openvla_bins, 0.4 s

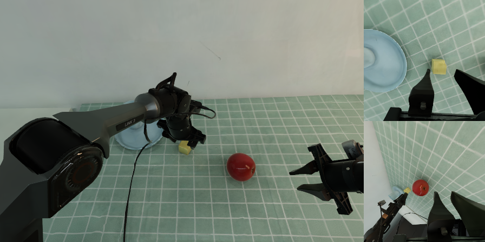R 280 139 485, -39 31 87, 34 92 -17, 30. L 8 64 631, 15 51 85, 89 31 -34, 55. Camera 570, -4 -67 -75

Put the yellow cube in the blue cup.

128 128 128 128 128 128 75 131 138 145 128 127 127 144
